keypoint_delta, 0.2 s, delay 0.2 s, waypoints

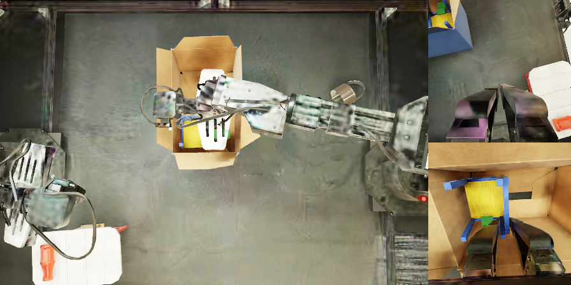R -17 711 124, -14 99 1, -1 -1 100, 13. L -245 589 -31, 47 88 -8, -18 1 -98, 0. Camera 848, -1 99 10, 100 1 0

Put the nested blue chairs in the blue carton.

R498525497509501511509502486 L500500500499500500499500500
